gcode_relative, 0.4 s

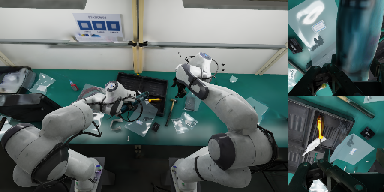R 456 -252 287, -5 29 -96, -98 -18 0, 82. L 397 55 201, 17 -21 -96, 80 60 0, 58. Camera -99 -24 1189, 50 -2 -87, 0 -100 2

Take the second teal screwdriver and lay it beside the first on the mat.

T1 G91 G1 X-6.8 Y51.9 Z-11.5 A-0.4 B-0.3 C9.2 S81.9
T2 G91 G1 X-7.7 Y-54.3 Z-0.2 A-0.1 B-0.9 C-7.9 S18.0
